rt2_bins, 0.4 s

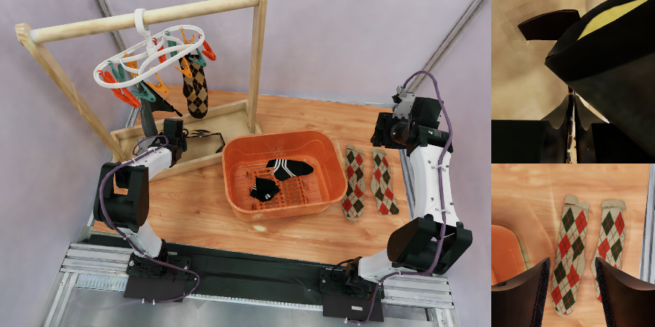R 408 -367 231, 70 0 -72, 0 -100 0, 50. L 452 317 78, 65 34 -68, 67 17 73, 5. Camera -118 36 944, 49 2 -87, 8 -100 2

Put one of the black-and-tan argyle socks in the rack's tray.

0 128 128 128 128 128 128 103 127 129 128 128 128 129 152
